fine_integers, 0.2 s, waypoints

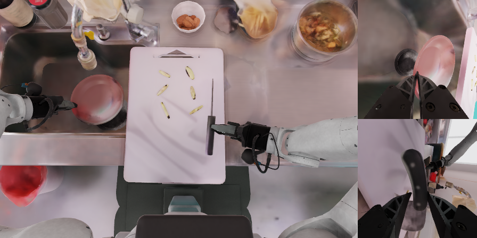R 281 -83 82, 26 90 -34, 0 36 93, 37. L 376 386 -11, 27 -51 -82, 20 -80 57, 3. Camera 140 11 861, 21 1 -98, 1 -100 -1
28137,-8310,8199,2101,24033,16564,3684,37637,38565,-1065,25189,3711,2663,345

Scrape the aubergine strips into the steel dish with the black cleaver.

27933,-8351,7911,2173,24123,16551,0,37641,38558,-1061,25180,3707,2662,0
